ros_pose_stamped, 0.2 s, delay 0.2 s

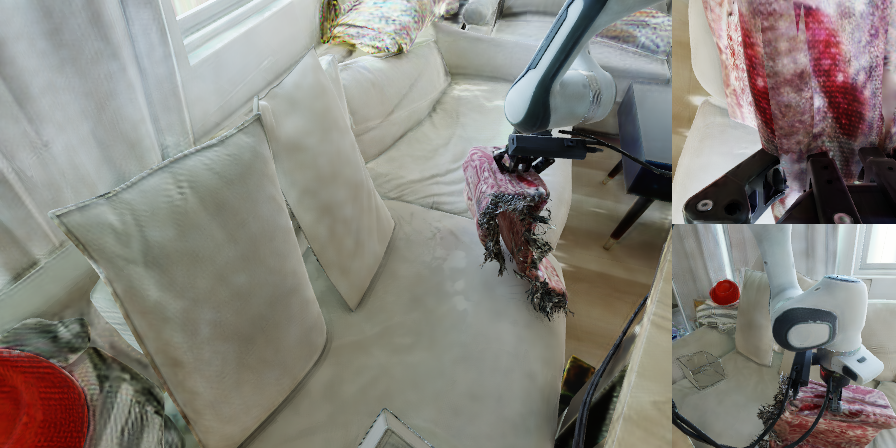R 452 -307 219, 2 0 -100, 88 48 2, 19. Camera 278 544 845, 48 -54 -69, -78 -62 -5
pose: {position: {x: 0.4523, y: -0.3066, z: 0.2194}, orientation: {x: 0.510, y: 0.860, z: 0.004, w: 0.010}}
gripper: {position: 0.0188}

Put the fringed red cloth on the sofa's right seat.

pose: {position: {x: 0.4526, y: -0.3200, z: 0.3411}, orientation: {x: 0.506, y: 0.862, z: -0.003, w: 0.012}}
gripper: {position: 0.0001}
